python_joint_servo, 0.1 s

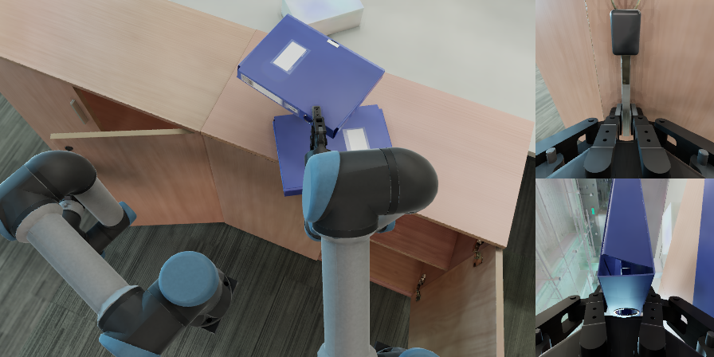R joints -152 -41 122 -261 -93 90, 499 152 172, 91 43 0, 0 0 -100, 34. L joints -109 -1 93 -243 -131 21, 230 830 -208, 83 41 -37, 44 -90 -1, 9. Camera -133 15 1213, 37 16 -91, 39 -92 0
right.servo_j([-2.654, -0.722, 2.131, -4.550, -1.619, 1.573])
right.gripper.move(0.034)
left.servo_j([-1.903, -0.019, 1.628, -4.235, -2.285, 0.365])
left.gripper.move(0.009)

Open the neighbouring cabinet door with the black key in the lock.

right.gripper.move(0.000)
left.servo_j([-1.869, 0.010, 1.798, -4.480, -2.163, 0.277])
left.gripper.move(0.000)
